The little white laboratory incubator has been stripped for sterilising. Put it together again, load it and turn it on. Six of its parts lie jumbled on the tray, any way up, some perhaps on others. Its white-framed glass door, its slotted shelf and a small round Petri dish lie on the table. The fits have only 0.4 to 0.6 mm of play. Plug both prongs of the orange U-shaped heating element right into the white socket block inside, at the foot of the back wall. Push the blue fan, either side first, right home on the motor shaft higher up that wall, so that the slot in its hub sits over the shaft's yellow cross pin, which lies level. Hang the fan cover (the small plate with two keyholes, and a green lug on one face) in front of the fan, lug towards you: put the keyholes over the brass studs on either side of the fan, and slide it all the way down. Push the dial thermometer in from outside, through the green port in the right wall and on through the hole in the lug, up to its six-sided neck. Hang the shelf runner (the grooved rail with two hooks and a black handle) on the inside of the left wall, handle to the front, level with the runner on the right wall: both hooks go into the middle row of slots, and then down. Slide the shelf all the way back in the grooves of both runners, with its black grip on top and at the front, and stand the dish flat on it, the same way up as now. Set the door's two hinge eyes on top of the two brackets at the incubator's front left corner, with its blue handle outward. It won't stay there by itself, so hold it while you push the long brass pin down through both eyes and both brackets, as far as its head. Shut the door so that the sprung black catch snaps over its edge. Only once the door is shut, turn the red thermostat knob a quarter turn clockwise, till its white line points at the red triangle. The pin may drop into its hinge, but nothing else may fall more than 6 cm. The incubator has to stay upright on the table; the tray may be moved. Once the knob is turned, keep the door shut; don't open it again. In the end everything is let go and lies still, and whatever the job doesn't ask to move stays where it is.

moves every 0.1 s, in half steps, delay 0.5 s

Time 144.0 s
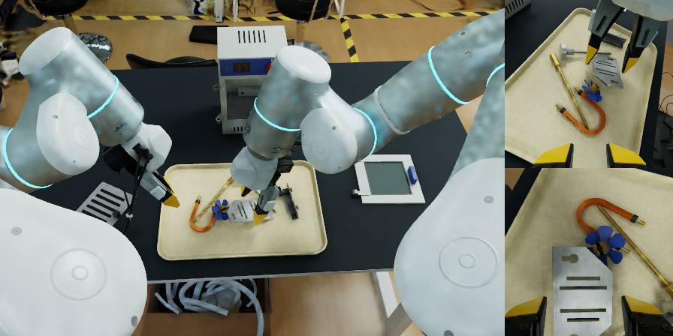C552 R496707381468594487466502594073e594560366 L457689376544590499544478413031e376543317

hold
hold
R497500497
hold
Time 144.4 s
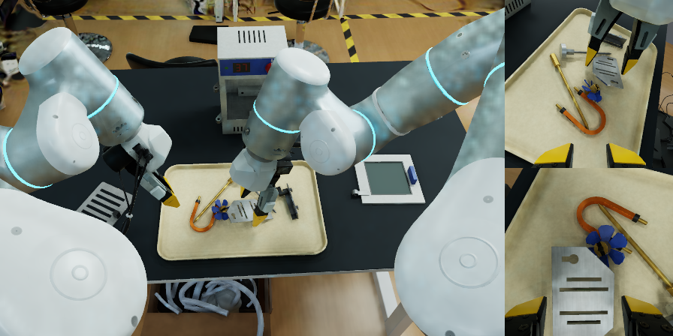C552 R496708381468594487466502594073e593560366 L457689376544590499544478413031e376543317

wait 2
R499500498500500500460
R500500500500500500460
R500500500500500500460
R500500500500500500460
R500500500500500500460
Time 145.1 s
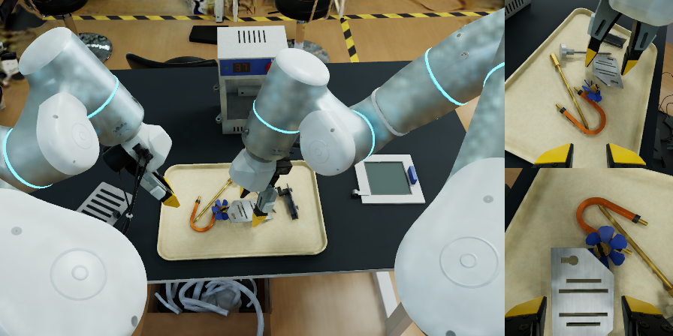C552 R496708381468594487466502594073e593561366 L457689376544590499544478413031e376543317

R500490500
R500480500
R501470504
R505466509
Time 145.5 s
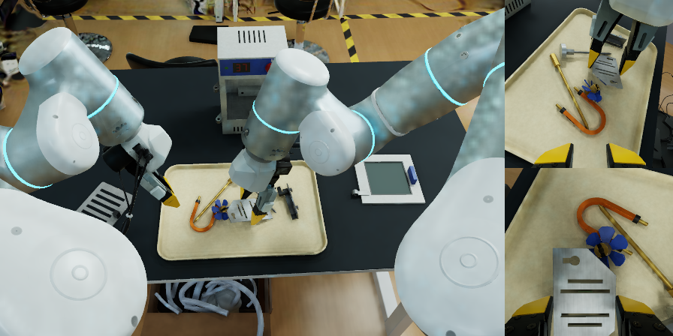C552 R496708381468594487466502594061e593561366 L457689376544590499544478413031e376543317

R505464509
R502466508
R502466508
R504466507
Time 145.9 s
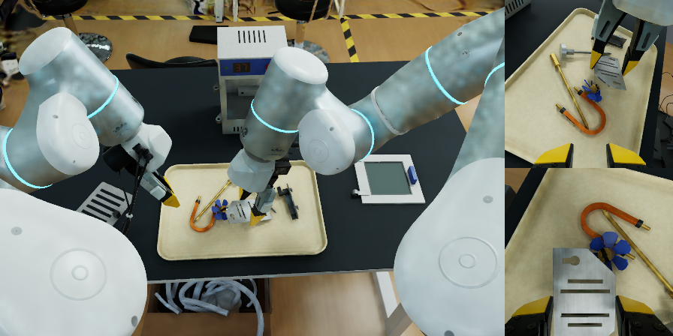C552 R495707380468594486465502594061e594560366 L457689376544590499544478413031e376543317

R505466509
R505468509
R502480508
R502490508
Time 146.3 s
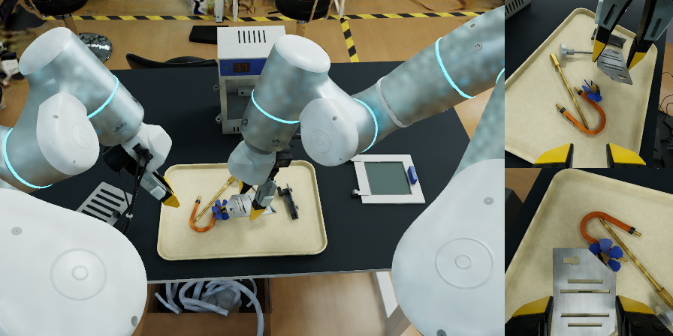C552 R495702380468594486465502594061e596557363 L457689376544590499544478413031e376543317

R504496505
R504496505
R504496505
R504496505
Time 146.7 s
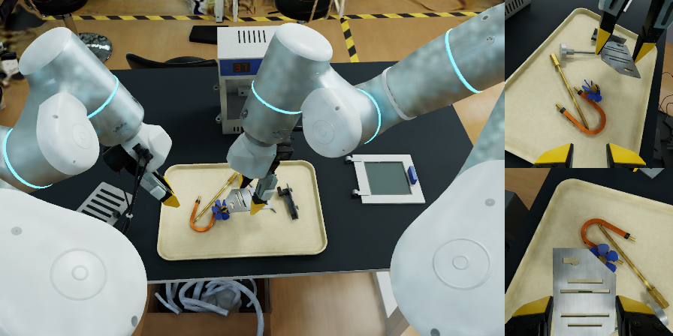C552 R495696380468594486465502594061e599554360 L457689376544590499544478413031e376543317

R503498503
hold
hold
hold
R496482516501502504490e514500492
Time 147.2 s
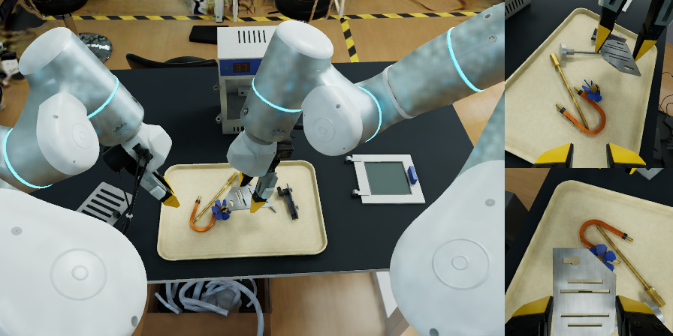C552 R495695380468594486465502594061e599553360 L457689376544590499544478413031e376543317

R486438556505510519490e551502467
R485376612513520540490e600510433
R514326654517532553490e640526397
R560304672521542561490e656550367
R608306671522548564490e653576350
R650336645519548561490e635594342
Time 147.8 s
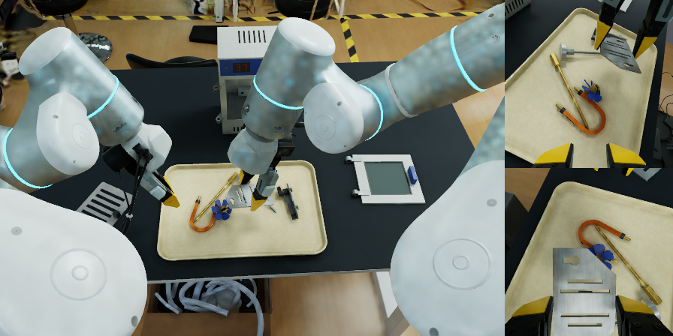C552 R495692383465593487467500594061e603554357 L457689376544590499544478413031e376543317

R670380613516546551490e606600350
R654424576511540540490e572588376
R602462538505524526490e540558420
R542488509503510510490e515524465
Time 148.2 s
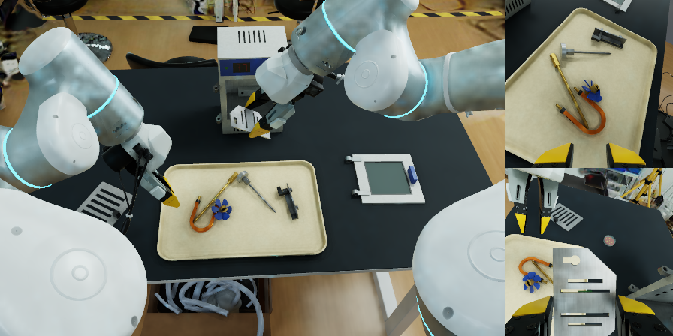C552 R499658413432573509491479597061e627561338 L457689376544590499544478413031e376543317

R506498500
R495502497
hold
hold
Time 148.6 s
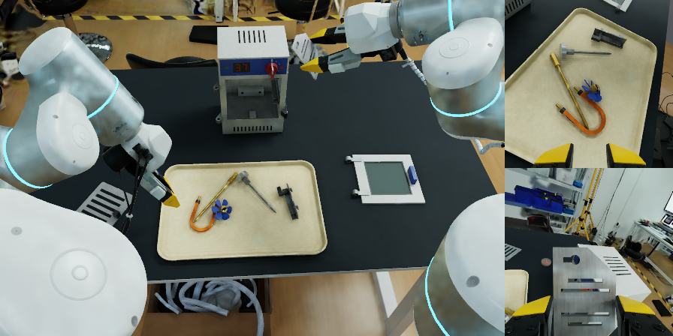C552 R528635434419546537527472592061e646577313 L457689376544590499544478413031e376543317

hold
L510500497501506502500e506498507
L534498488499522504500e515498523
L567496473498542509500e527498544
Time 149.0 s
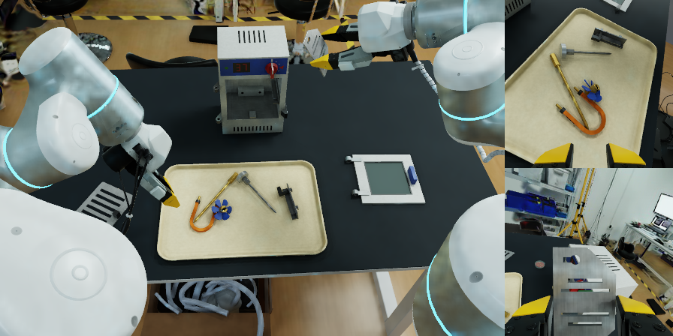C552 R531634435419543540530472591061e647580309 L457689376544590499544478413031e376543317

L588496467499562513500e539502566
L594502457501576518500e552506583
L586508459504584524500e564510594
L572512468507590531500e573514600
L555516489512588536500e582522602
L549514520518582536500e586528601
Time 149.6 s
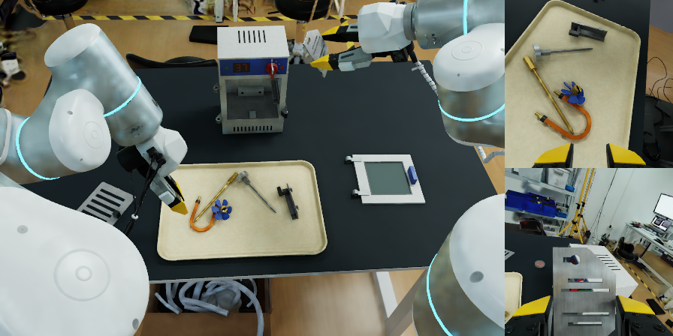C552 R531635435419543540530472591061e647580309 L464690370538592489527478406031e379543322

L546508545525574537500e588532592
L552500567528566534500e585536582
L559492577528554527500e578536572
L565488575528540519500e568534558
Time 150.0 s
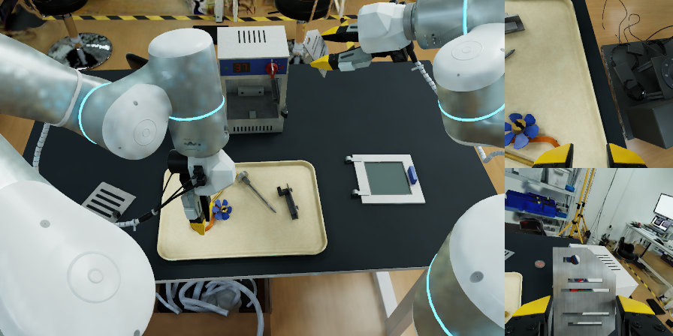C552 R531635435419543540530472591061e647580309 L474693361506597477475479405031e391544338

L556486561522528513500e553526541
L543490536514518506500e534518526
L526494518506508500500e516510512
L512498505
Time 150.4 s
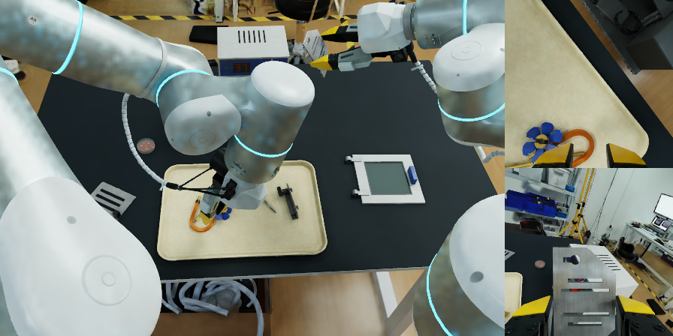C552 R531635435419543540530472591061e647580309 L477695370471596498439480424031e406549354

L503500503
L501500504
L501498504
L501498504
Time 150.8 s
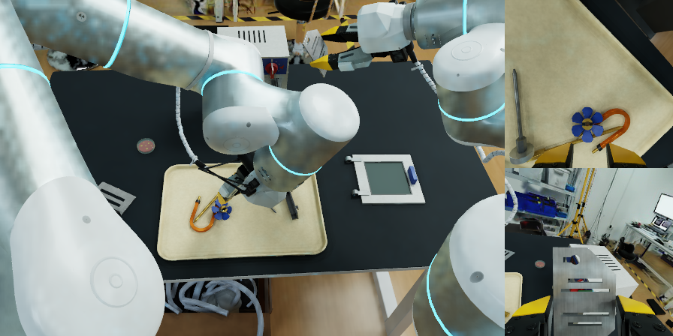C552 R531635435419543540530472591061e647580309 L485693379464592517428484433031e415554361

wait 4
L498512501
L494522500501498502500
L491526496
L492526494
L493524496
L491524496
L491522498
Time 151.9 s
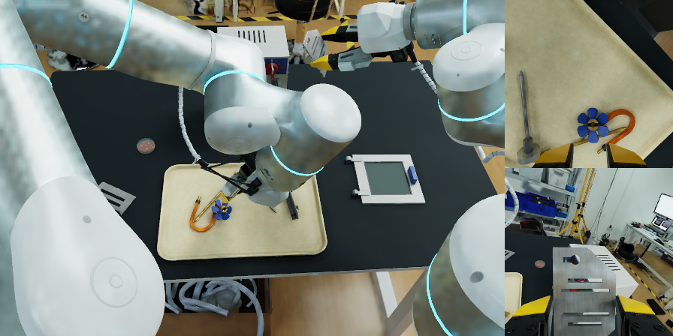C552 R531635435419543540530472591061e647580309 L485694380465592517427485433031e415554362

L491520498
L491518498501500502500
L491516498
L495516497
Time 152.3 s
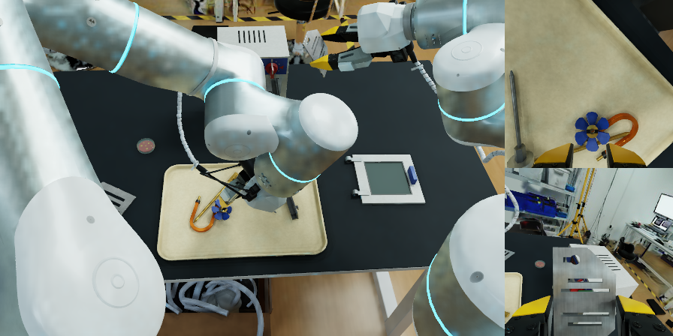C552 R531635435419543540530472591061e647580309 L484698380464592517428484433031e417556363

L495514497
L493512498
L493512498
L494512500
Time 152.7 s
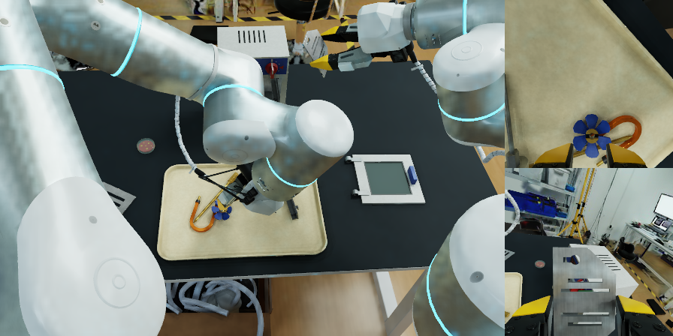C552 R531635435419543540530472591061e647580309 L483701380464592518428484433031e418556364

L494510500
L494510500
L495510497
L495510497
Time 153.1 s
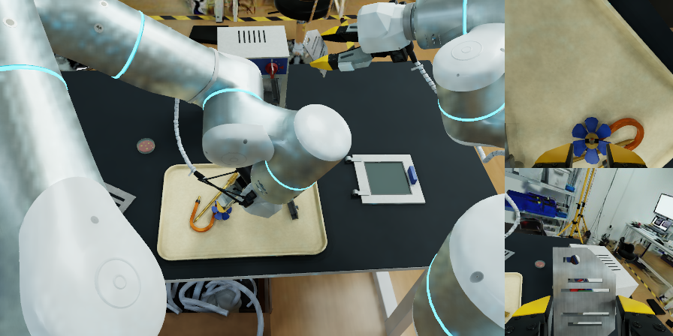C552 R531635435419543540530472591061e647580309 L483703380464592518428484433031e419557365

L495510497
L494510500
L494510500
L494510500
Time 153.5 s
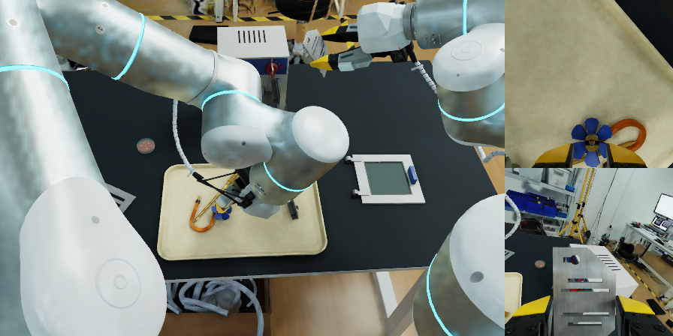C552 R531635435419543540530472591061e647580309 L482704381464591518428484433031e419557365

L496510499
L495508497
L497504497
L497502497
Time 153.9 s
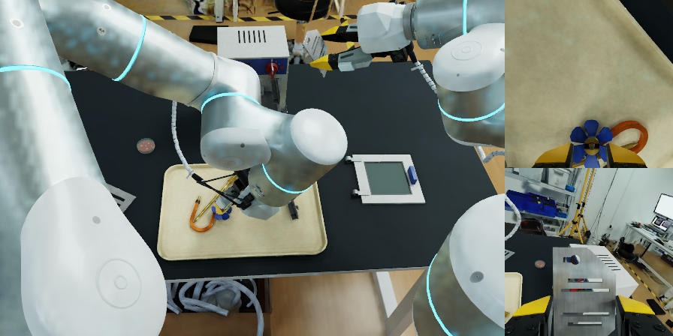C552 R531635435419543540530472591061e647580309 L482705381464592518428484433031e420558365

L497502497
L497502497
hold
hold
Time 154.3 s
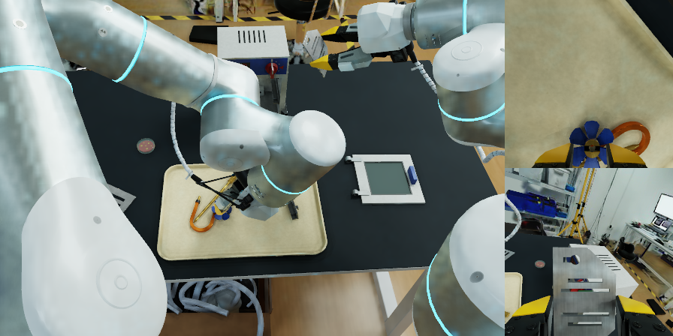C552 R531635435419543540530472591061e647580309 L481706381464591518428484433031e420558366

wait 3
L500500500500500500470
L500500500500500500470
L500500500500500500484
L500500500500500500487
L500500500500500500486
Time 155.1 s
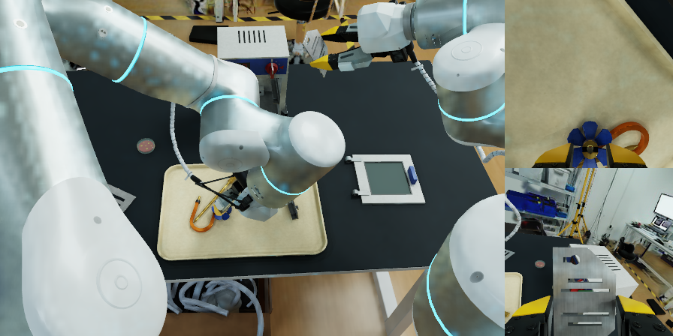C552 R531635435419543540530472591061e647580309 L481707381463591517428484433031e420558366

L500500500500500500486
L500490500
L500480500
L501470502
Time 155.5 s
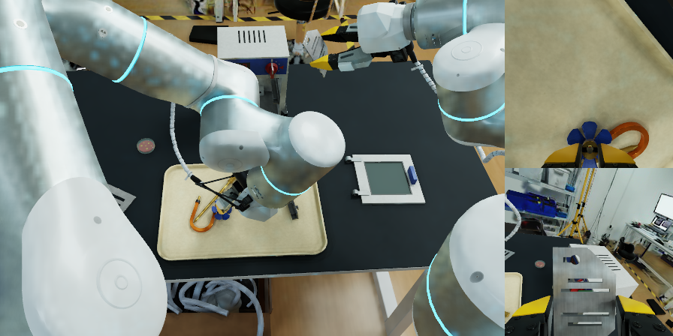C552 R531635435419543540530472591061e647580309 L481707381463591517428484433015e420558366

L504466505
L504464505
L503466503
L503466503
L501466504
L501464504
L501466504
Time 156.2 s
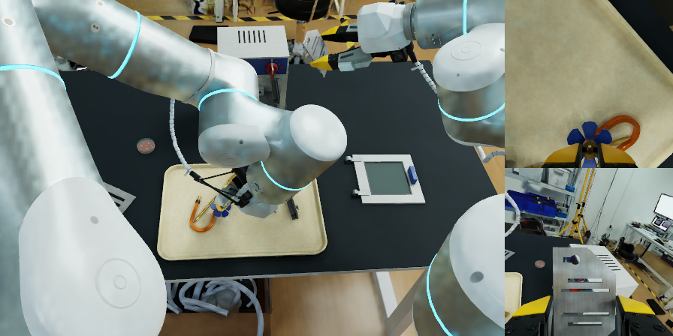C552 R531635435419543540530472591061e647580309 L481702380463591517428483433015e418556364

L503478503
L503490503
L501496502
L501496502
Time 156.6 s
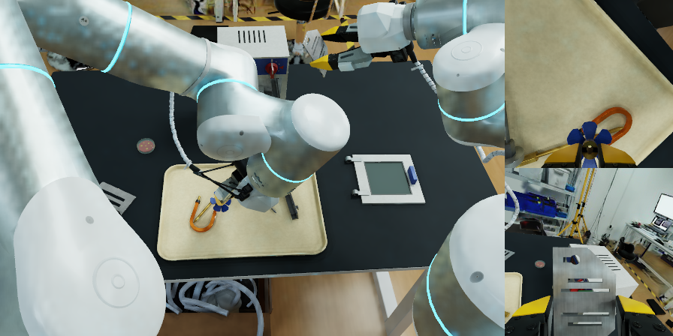C552 R531635435419543540530472591061e647580309 L481697380463591517428483433015e415554362

L501496502
hold
hold
hold
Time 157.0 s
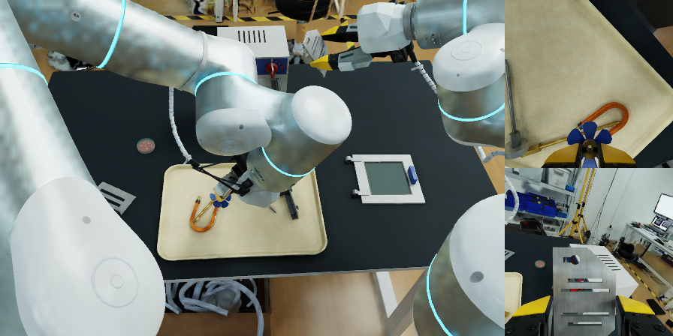C552 R531635435419543540530472591061e647580309 L481694381463591517428484433015e414552360

hold
L499500502502500501490e502500501
L494502514507504504490e505500503
L487506528512512507490e512502505
L482510540518518512490e517504510
L480508553525522514490e522506513
L486506562529524515490e527508515
